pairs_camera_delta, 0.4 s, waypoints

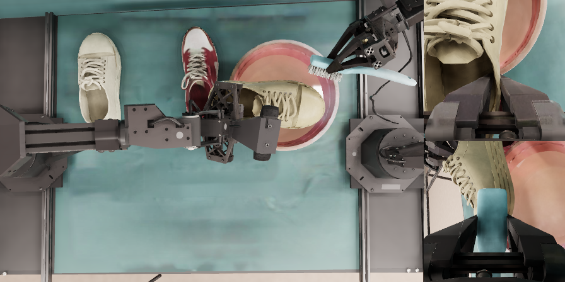R 237 -155 629, -76 44 49, 18 -58 80, 30. L 56 -51 672, 42 -16 89, -11 97 23, 3. Camera 854, 0 -3 -100

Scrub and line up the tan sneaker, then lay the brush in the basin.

R: position x=-7 y=+19 z=-18 rotation rx=+17.4 ry=+7.6 rz=-2.3 grip=-30 | L: position x=-15 y=-12 z=+4 rotation rx=-0.4 ry=-0.9 rz=-0.3 grip=-3
